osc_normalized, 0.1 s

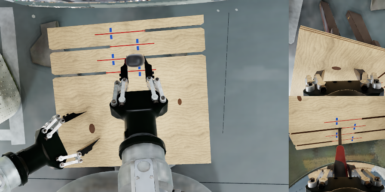R 511 -66 338, 70 13 -70, -3 99 15, 29. L 364 63 222, 26 -60 -76, 92 39 0, 66. Camera 529 -159 954, -13 13 -98, -4 -99 -12

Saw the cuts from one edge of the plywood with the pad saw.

[-0.007, -0.010, 0.062, -0.003, 0.005, 0.000, 1.00, 0.001, -0.002, 0.000, 0.000, 0.000, 0.000, -0.35]
